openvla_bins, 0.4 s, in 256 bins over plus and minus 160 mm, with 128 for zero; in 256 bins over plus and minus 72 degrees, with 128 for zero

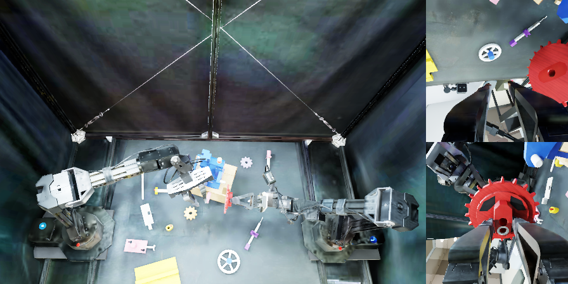R 68 199 1033, -99 -13 3, 0 25 97, 21. L -40 202 1017, 35 71 61, 91 -42 -3, 20. Camera 1231, 3 -45 -89

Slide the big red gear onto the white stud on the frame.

132 104 156 111 128 140 42 128 128 128 128 128 128 86
